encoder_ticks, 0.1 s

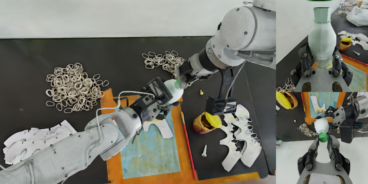R joints 46 -71 -36 -95 -111 -40 -50, 397 -32 300, -1 19 -98, -17 97 19, 28. L joints 56 -47 -23 -109 55 6 -2, 399 -20 181, 57 -79 -22, -82 -57 -9, 65. Camera 149 193 885, 33 -16 -93, -4 -99 15
2571,1235,1635,962,780,1591,1482,28,2686,1508,1789,812,2670,2115,2026,65

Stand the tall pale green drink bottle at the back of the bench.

2573,1226,1620,958,791,1599,1500,13,2686,1508,1789,812,2670,2116,2026,40
